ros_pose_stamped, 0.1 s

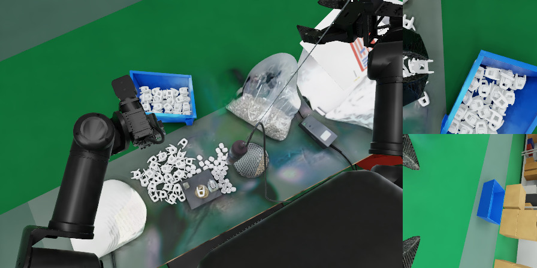R 496 -432 237, 76 32 -56, 39 -92 -1, 95. L 405 81 97, 8 -2 -100, -5 -100 2, 22. Camera 171 38 981, 20 -10 -98, -45 -89 0
right_pose: {position: {x: 0.4958, y: -0.4323, z: 0.2371}, orientation: {x: -0.866, y: -0.171, z: -0.459, w: 0.096}}
right_gripper: {position: 0.0946}
left_pose: {position: {x: 0.4054, y: 0.0810, z: 0.0973}, orientation: {x: 0.999, y: -0.026, z: 0.042, w: 0.009}}
left_gripper: {position: 0.0217}

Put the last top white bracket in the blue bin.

left_pose: {position: {x: 0.4280, y: 0.0533, z: 0.1133}, orientation: {x: 0.995, y: -0.061, z: 0.076, w: 0.013}}
left_gripper: {position: 0.0104}
